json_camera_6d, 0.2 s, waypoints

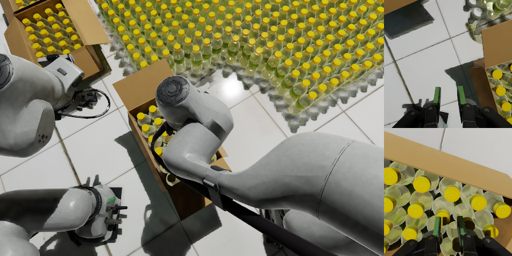R -12 16 731, 7 26 96, 75 62 -23, 28. L -343 -70 653, -9 5 99, 97 -20 10, 29. Camera 929, -4 -28 -96
{"right": {"position": [-0.012, 0.016, 0.731], "rotation": [0.655, -0.740, 0.153, 0.752, 0.618, -0.229], "gripper": 0.028}, "left": {"position": [-0.343, -0.070, 0.653], "rotation": [-0.207, -0.978, 0.026, 0.974, -0.204, 0.100], "gripper": 0.029}}

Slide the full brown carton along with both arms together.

{"right": {"position": [0.009, 0.027, 0.719], "rotation": [0.438, -0.873, 0.217, 0.895, 0.401, -0.194], "gripper": 0.029}, "left": {"position": [-0.294, -0.053, 0.667], "rotation": [-0.280, -0.953, 0.116, 0.954, -0.262, 0.146], "gripper": 0.029}}
